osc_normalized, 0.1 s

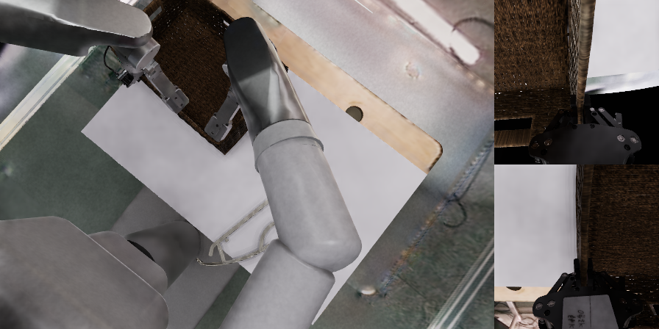R 465 19 107, -1 -6 -100, 2 100 -6, 7. L 353 282 118, -5 26 -96, -100 6 7, 8. Camera 277 -103 900, 8 6 -99, 61 -79 0

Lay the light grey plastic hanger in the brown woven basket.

[0.002, -0.004, 0.001, 0.001, 0.003, -0.003, 0.00, 0.000, 0.004, -0.002, 0.000, 0.000, 0.000, 0.01]
